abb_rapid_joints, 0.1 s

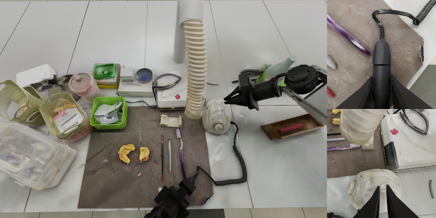R joints -23 -42 43 96 -9 -24 57, 527 -87 137, 7 70 -71, 100 -9 1, 11. L joints -46 3 -4 -125 -36 35 52, 212 96 27, 30 -48 -82, -70 -70 14, 29. Camera 274 157 633, 41 0 -91, -1 -100 0
T_ROB_R: MoveAbsJ [-23.2,-41.9,43.0,96.0,-8.5,-23.6,57.0], vmax, fine, tool0;
T_ROB_R: g_MoveTo 10.7;
T_ROB_L: MoveAbsJ [-46.4,3.2,-4.1,-125.3,-36.2,35.3,51.9], vmax, fine, tool0;
T_ROB_L: g_MoveTo 28.6;

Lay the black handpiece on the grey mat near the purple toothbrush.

T_ROB_R: MoveAbsJ [-23.2,-42.0,42.9,95.8,-8.6,-23.6,57.1], vmax, fine, tool0;
T_ROB_R: g_MoveTo 10.6;
T_ROB_L: MoveAbsJ [-46.4,3.2,-4.2,-125.3,-36.2,35.4,51.8], vmax, fine, tool0;
T_ROB_L: g_MoveTo 0.0;
